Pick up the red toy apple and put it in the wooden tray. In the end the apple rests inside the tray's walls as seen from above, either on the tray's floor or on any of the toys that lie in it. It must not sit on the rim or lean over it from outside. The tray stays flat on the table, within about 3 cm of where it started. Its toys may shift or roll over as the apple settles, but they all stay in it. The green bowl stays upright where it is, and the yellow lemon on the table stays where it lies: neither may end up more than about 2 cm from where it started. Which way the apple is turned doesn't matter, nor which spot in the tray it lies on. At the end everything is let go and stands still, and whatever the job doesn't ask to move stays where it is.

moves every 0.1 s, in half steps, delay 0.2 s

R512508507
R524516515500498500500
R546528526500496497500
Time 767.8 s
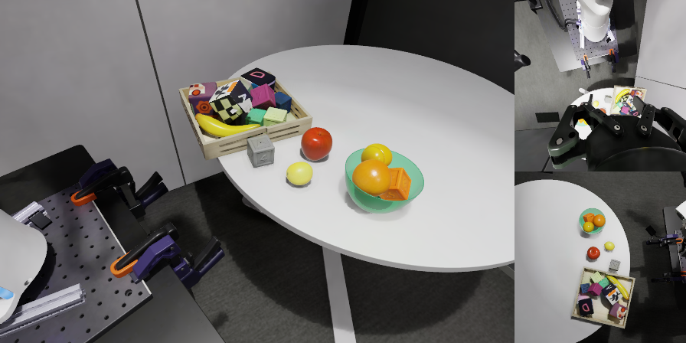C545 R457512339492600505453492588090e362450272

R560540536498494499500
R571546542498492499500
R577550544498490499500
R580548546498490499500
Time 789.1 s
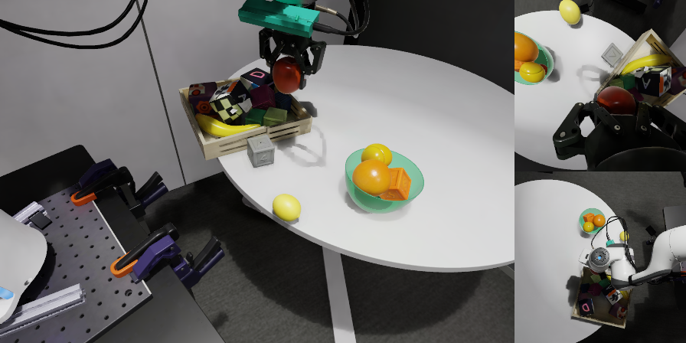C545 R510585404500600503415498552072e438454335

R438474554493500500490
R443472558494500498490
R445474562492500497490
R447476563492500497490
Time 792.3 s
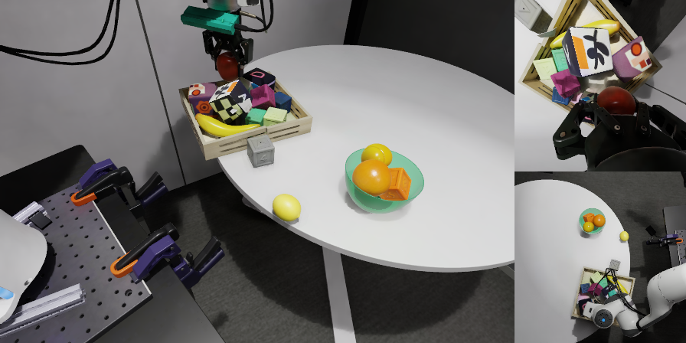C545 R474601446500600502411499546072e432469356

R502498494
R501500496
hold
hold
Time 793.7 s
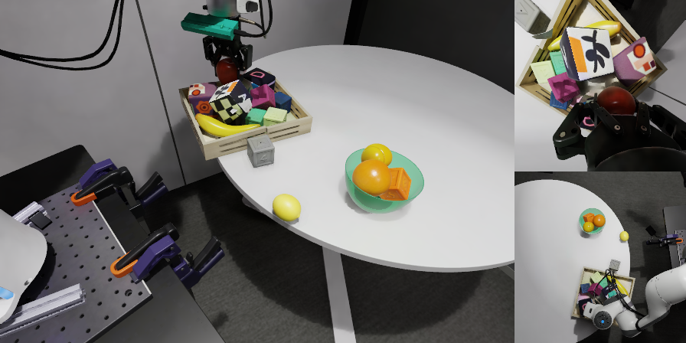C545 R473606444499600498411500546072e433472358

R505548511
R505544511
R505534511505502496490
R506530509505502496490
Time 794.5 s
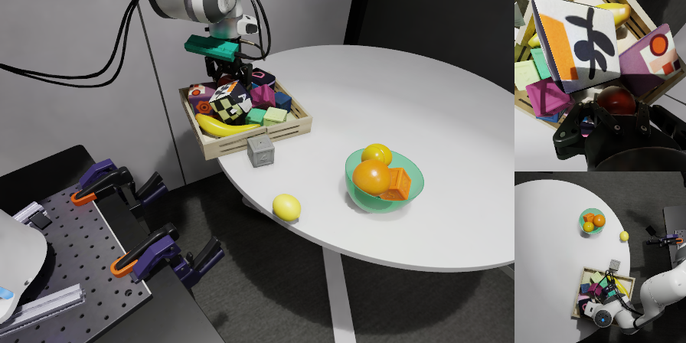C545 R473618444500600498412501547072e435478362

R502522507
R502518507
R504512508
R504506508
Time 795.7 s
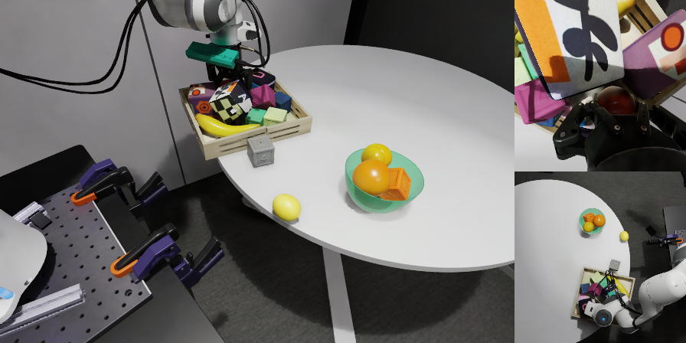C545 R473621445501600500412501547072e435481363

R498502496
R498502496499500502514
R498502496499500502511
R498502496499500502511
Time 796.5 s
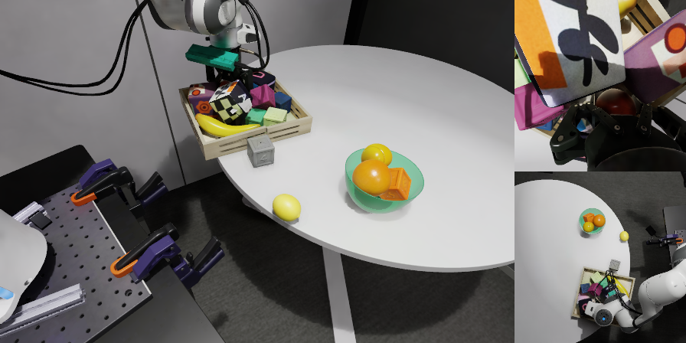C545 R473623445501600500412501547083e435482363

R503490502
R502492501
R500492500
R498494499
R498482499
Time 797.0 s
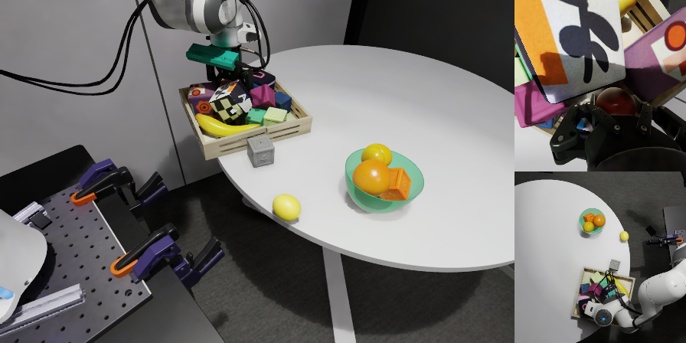C545 R474622445501600500412501547083e435482363

R498472496
R496450495
R493432492
R490406490
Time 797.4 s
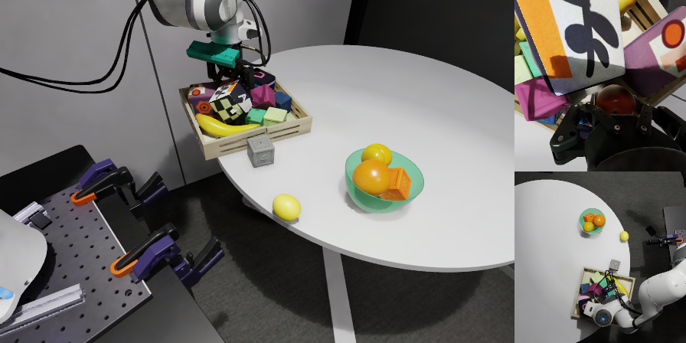C545 R474620446501600501412501547083e435480363

R488390486
R483378483
R480372480
R478372479499498504507
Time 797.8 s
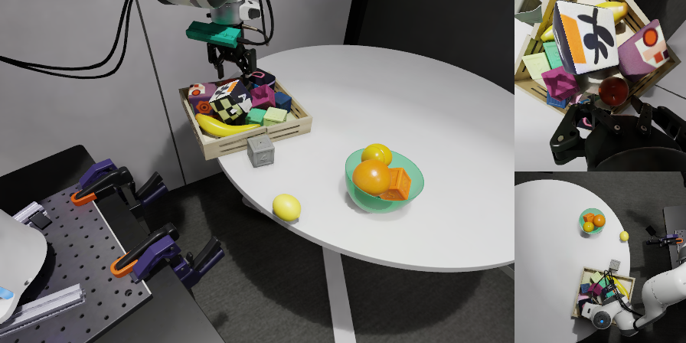C545 R476607448502600501412502547083e433474360

R478374479499498504507
R478416479499498504505
R478454479498498506500
R477490481500498507500
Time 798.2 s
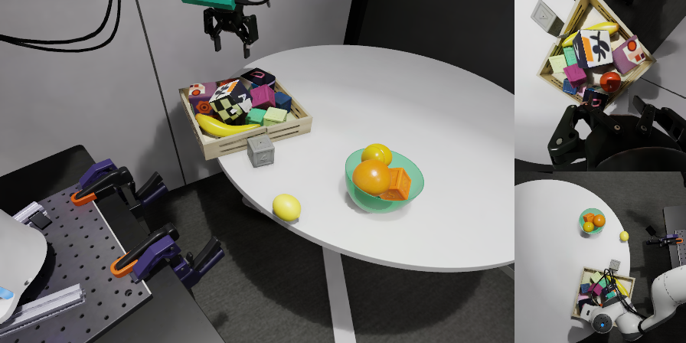C545 R476588448503600501412503547090e430464354

R479508485500498507500
R481512489500498507500
R481508491501498506500
R485504497
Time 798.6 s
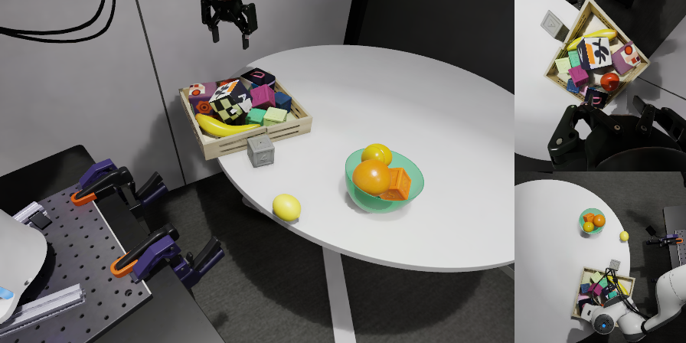C545 R475584446503600500412503547090e429461351

R491500499
R497498500
R500496500
hold
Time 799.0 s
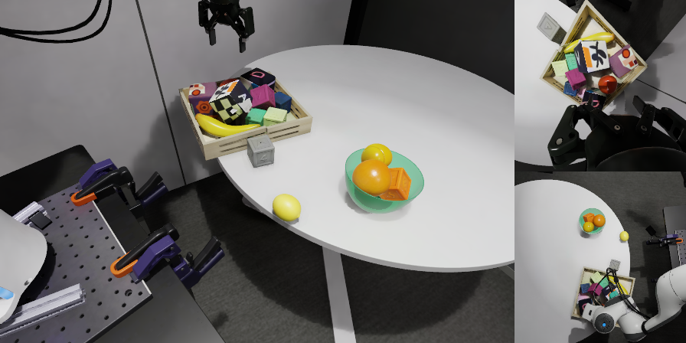C545 R473585445501600500412501547090e429461351

hold
hold
hold
hold
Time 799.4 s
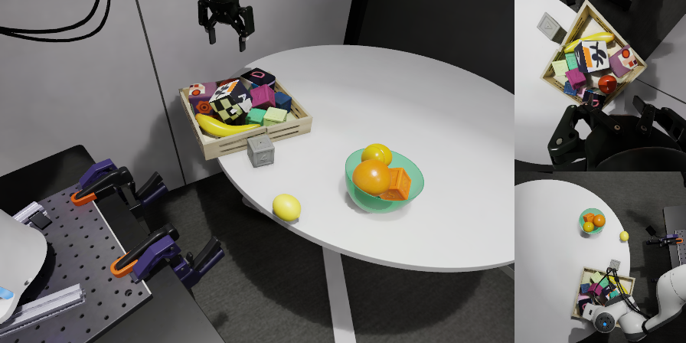C545 R473584445501600500411500546090e429460350

hold
R505500486500510500500
R511500471500518500500
R520500445500528500500
R528498424498534499500
R530496411498540499500
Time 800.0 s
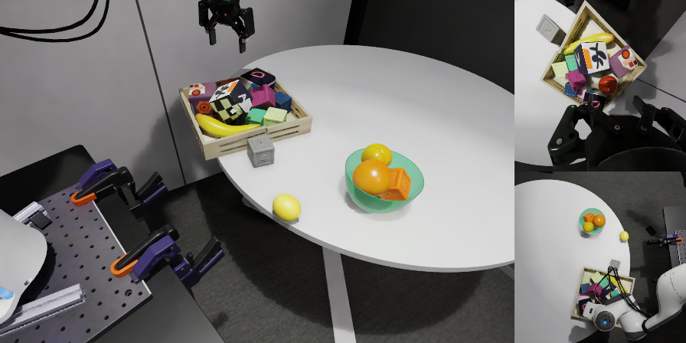C545 R474585443500600501413500549090e429460349

R529492405498542499500
R528492404498544499500
R526490403498546499500
R525492404500548497500
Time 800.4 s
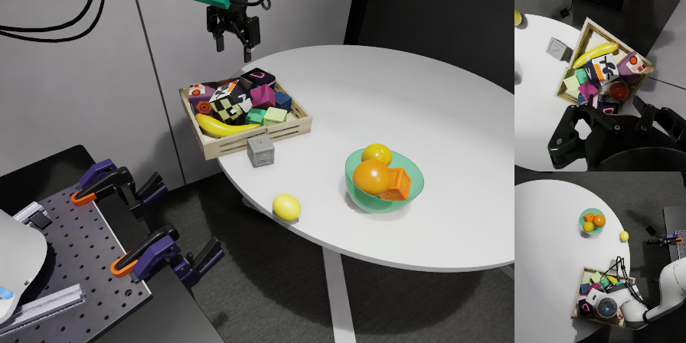C545 R479585431500600500423500564090e428456345

R525492404500550497500
R525492404500552497500
R524492406501554498500
R525490407501554498500
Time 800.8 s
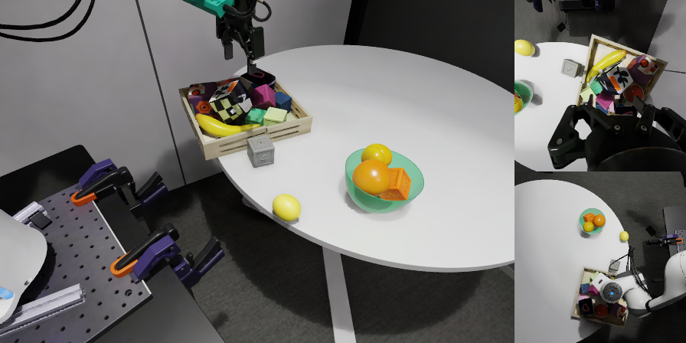C545 R484585417500600500439500579090e427451339

R527490408500556500500
R527490408498556499500
R528490411498556499500
R526490413500556497500
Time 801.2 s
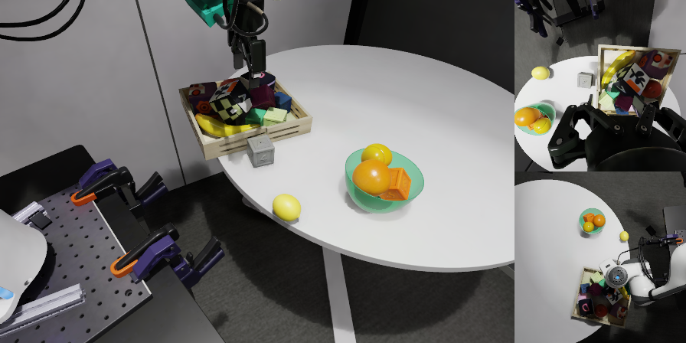C545 R488585403500600500461500592090e426448333

R528490414501556498500
R528490414501554498500
R529490412501554498500
R531492414501554498500
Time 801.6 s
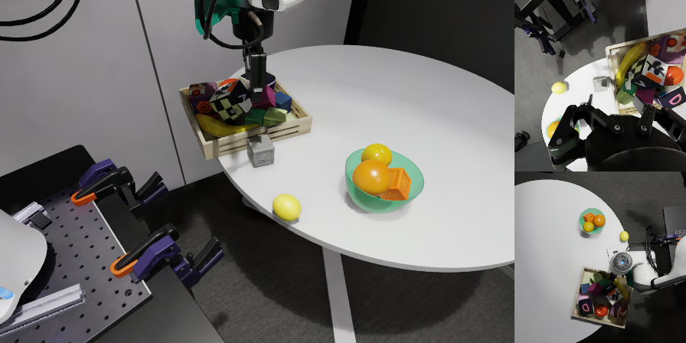C545 R492584390500600499486501599090e425445328

R530494415501554498500
R530500415500552500500
R530502418498550499500
R532510419498548499500
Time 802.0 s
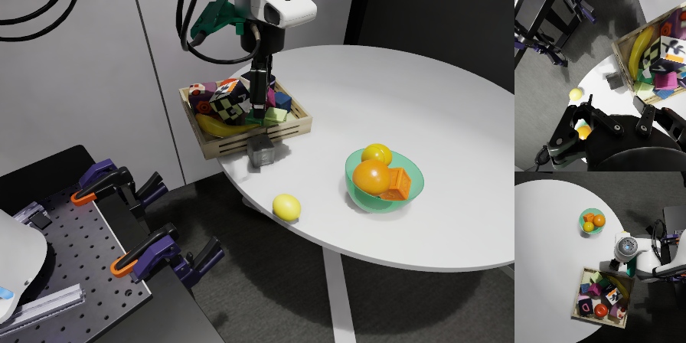C545 R497584376500600500512500599090e424443323

R533514420500548497500
R532522422501546498500
R532528422501544498500
R534536426498540499500
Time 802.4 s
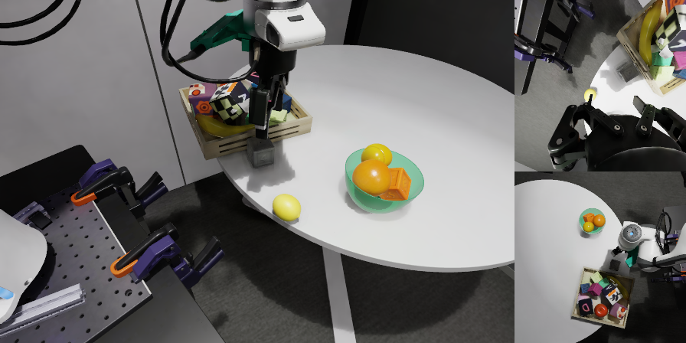C545 R501587363500600499534501594090e425442320

R534542433498536499500
R530538455498526499500
R529542464498518499500
R527540473497512498500
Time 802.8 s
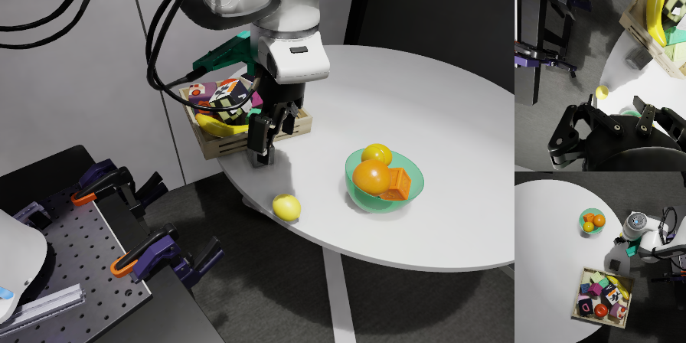C545 R503591351500600501551500586090e428443319

R528538476497508498500
R526536477497506500500
R525528483
R524524488
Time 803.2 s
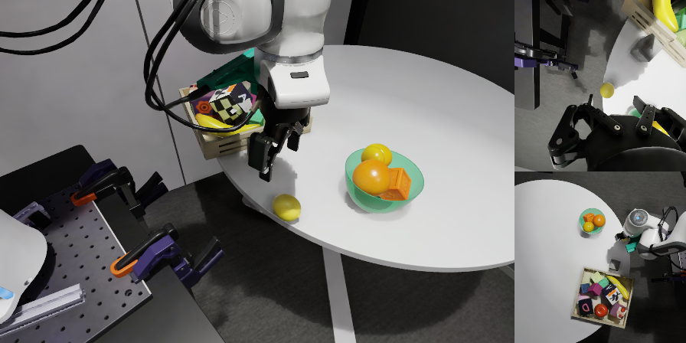C545 R505596346500600500556500583090e431445320

R525522493
R525522496
R524524498
R524524498
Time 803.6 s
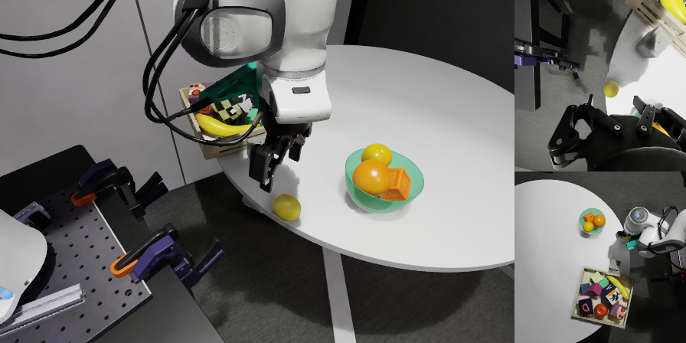C545 R505598343500600500558500582090e433446321

R526522499
R525516503
R525512506
R524508508
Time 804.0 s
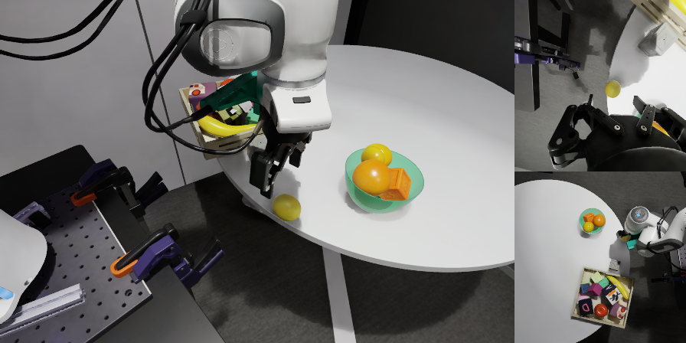C545 R506601341500600500558500582090e435447322

R525508510
R525508510
R525508510
R521508508
R515508503
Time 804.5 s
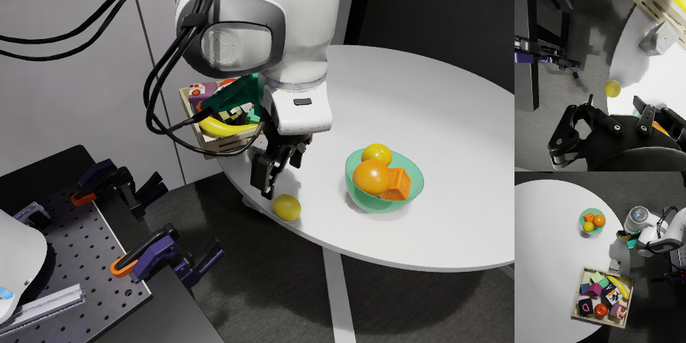C545 R506601341500600500558500582090e435447322

R509506501
hold
hold
R496496499
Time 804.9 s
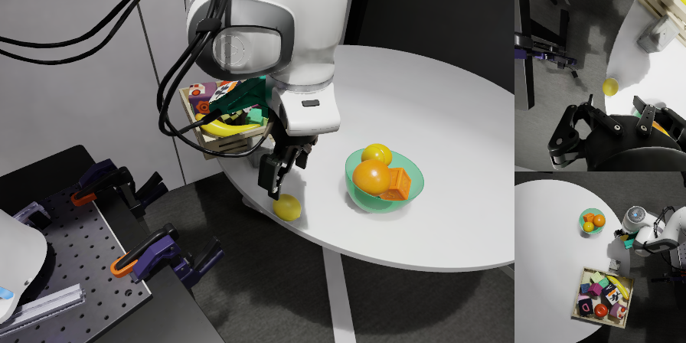C545 R509602342500600499557500582090e437449323

R494494501
R493494500
R494494501
R496494499
R496494499
R497494500
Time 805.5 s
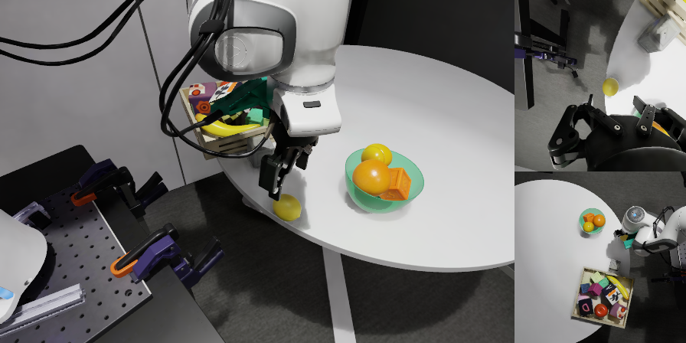C545 R509603342500600499557501582090e437449324

R497494500
R497496500
R498496499
R497498498
R497500498
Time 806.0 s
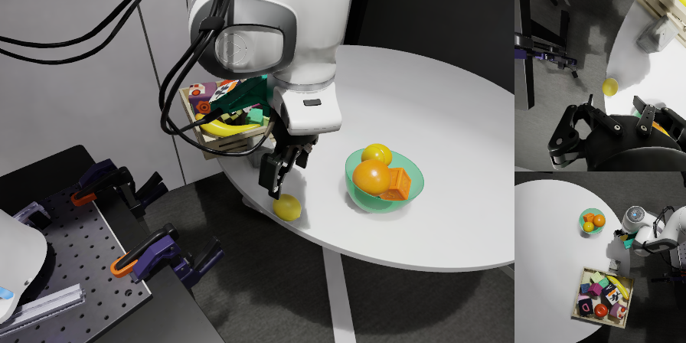C545 R509602342500600499557501582090e437449323

R497502498
R497502498
R497514498500498500500
R498526499
R502546501500496497500
R506566502500494497500
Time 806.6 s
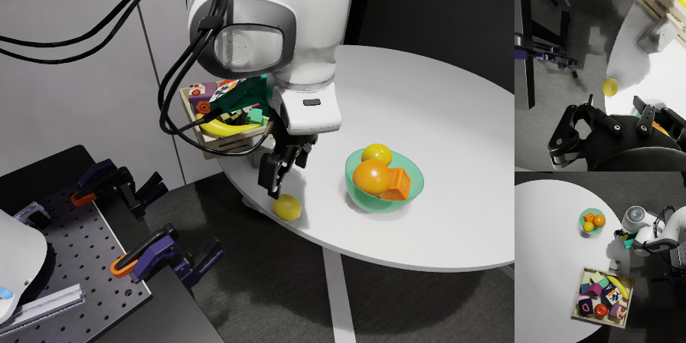C545 R508602342499600500557501582090e437449323

R509584501500494497500
R513588499498494496500
R517578500498496496500
R522568504
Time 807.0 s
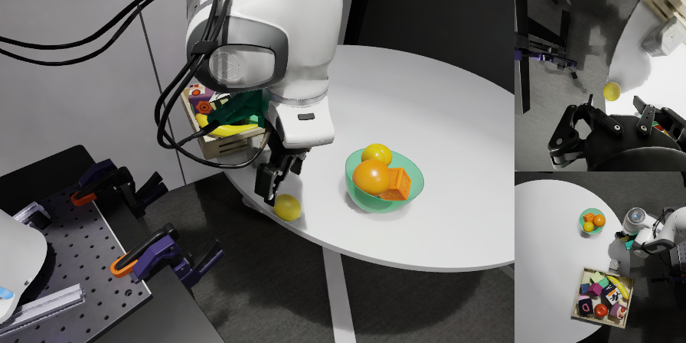C545 R507608342499600500555500583090e441451325

R522558506
R524552508
R522546506
R520542507
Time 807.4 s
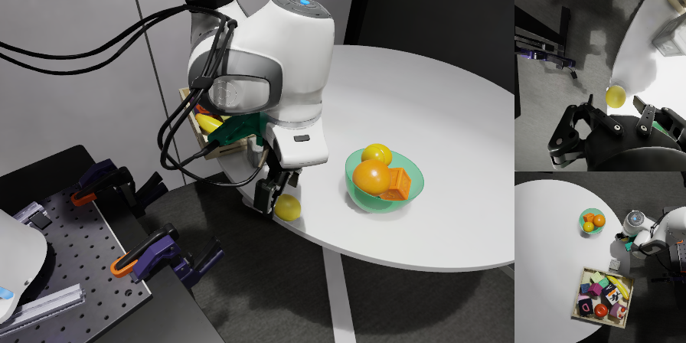C545 R506616341499600499554501584090e446456327

R520534507
R520534507
R520534507
R518538506
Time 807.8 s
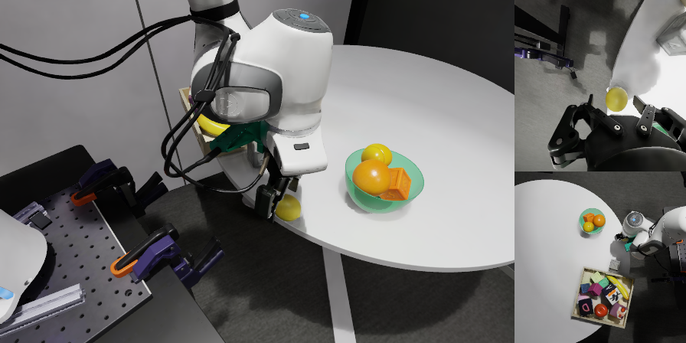C545 R507619342499600499554501584090e448458328

R518534506500498497460
R516530505500498497460
R518524506500498497460
R518520506500500497460
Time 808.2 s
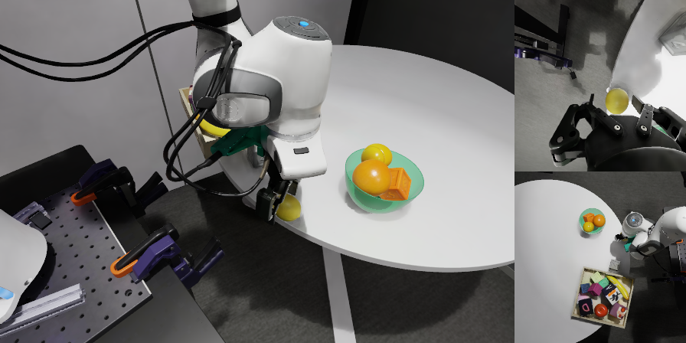C545 R507621342499600499554501584080e450460328

R518520506500500497460
R516520505500500497460
R515520503500500497460
R510520503500500497460
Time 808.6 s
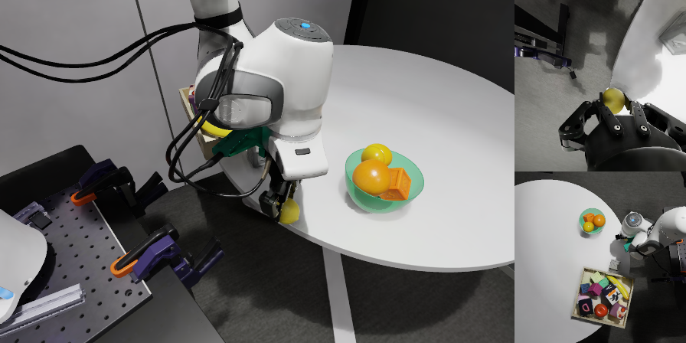C545 R508622342499600499554501584050e450460329

R507520500500500497460
R506520499
R504520501
R504520501
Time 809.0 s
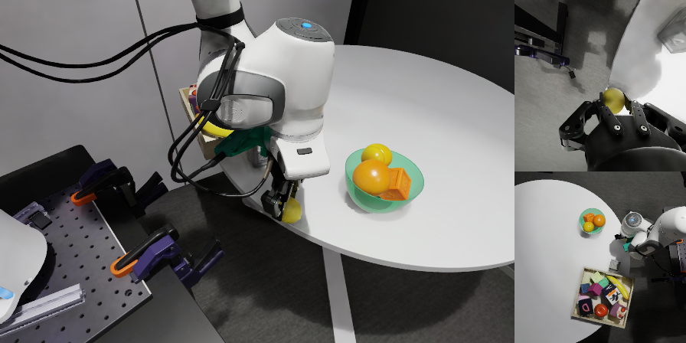C545 R508622342500600500554500584049e450460329

R503520500
R503520500
R503520500
R503520500
R503520500
R503520500
R503520500
R503520500
R503520500
R504510501
R504500501
R505484506
R507466510
R510458527
R511452540
R510460554
R511470560
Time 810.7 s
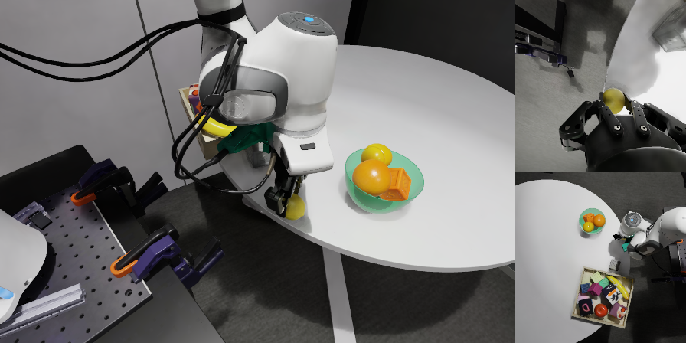C545 R510619344501600500553499585049e449460329

R512482561
R514488559
R518494557493502502490
R520500557493502502490
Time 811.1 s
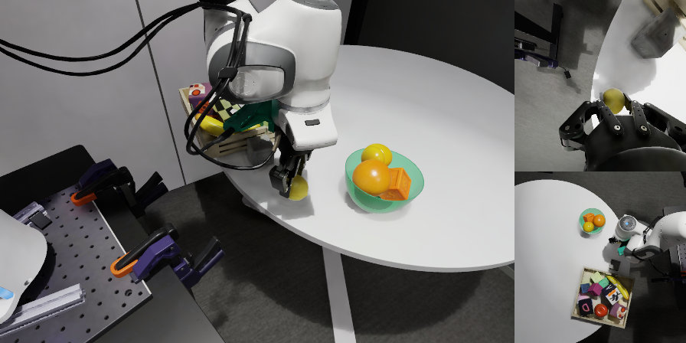C545 R512615354501600502553498585049e447459332

R521512552493502502490
R520520544494502501490
R516524532493502500490
R511528518493502500490
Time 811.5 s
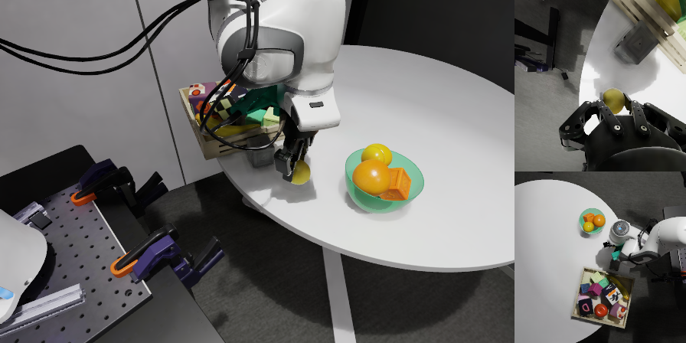C545 R514614363500600502553498585049e446460335

R507530510494502501490
R505528506494502501490
R506526505494502501490
R505520506
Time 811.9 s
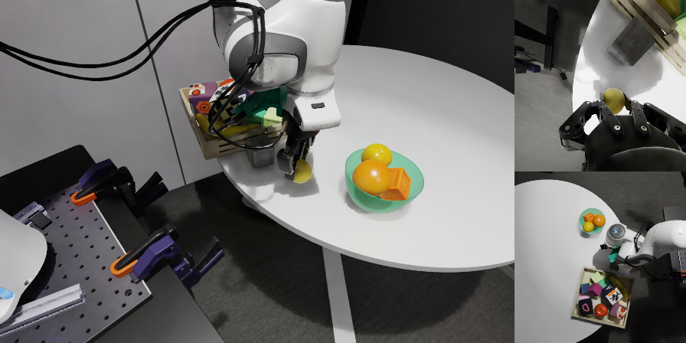C545 R516618366500600502553498585049e448464338

R504520505
R502520507
R501518506
R502514504
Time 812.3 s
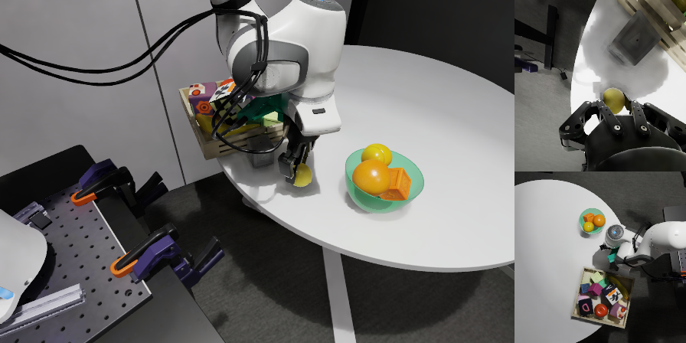C545 R516621366500600501552499585049e449466339

R504508505
R502508504
R502508504
R502508504
R502508504
